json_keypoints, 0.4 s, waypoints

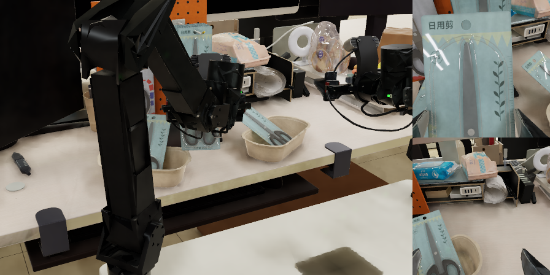R 265 -269 170, 99 3 -13, 1 -100 -10, 88. L 314 37 153, 94 -23 -24, -25 -96 -7, 79. Camera -582 487 517, 81 -42 -40, -46 -89 0
{"right": {"points": [145.7, -272.0, 186.0, 264.0, -215.0, 175.5, 265.3, -322.9, 164.8]}, "left": {"points": [200.8, 64.6, 181.6, 301.5, -10.8, 149.4, 326.5, 85.0, 156.4]}}

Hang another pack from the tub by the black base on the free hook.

{"right": {"points": [145.7, -271.9, 185.9, 263.9, -214.4, 175.4, 265.3, -323.2, 164.6]}, "left": {"points": [204.5, -5.3, 202.9, 321.5, -56.8, 209.5, 326.8, 32.0, 209.0]}}
